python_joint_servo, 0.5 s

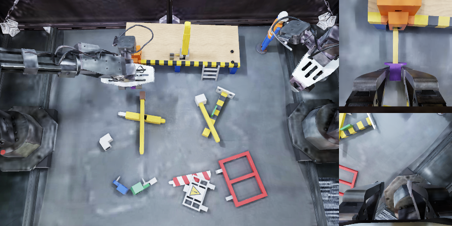R joints -33 -37 37 0 89 19, 87 -325 212, 0 0 -100, 63 -78 0, 39. L joints 19 11 26 20 47 -85, 169 126 48, 28 -3 -96, -1 -100 3, 17. Camera -177 20 787, 31 -1 -95, -3 -100 0
right.servo_j([-0.573, -0.642, 0.642, 0.003, 1.554, 0.330])
right.gripper.move(0.039)
left.servo_j([0.330, 0.196, 0.460, 0.353, 0.817, -1.480])
left.gripper.move(0.017)

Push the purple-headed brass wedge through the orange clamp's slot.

left.servo_j([0.360, 0.210, 0.436, 0.355, 0.812, -1.442])
left.gripper.move(0.000)
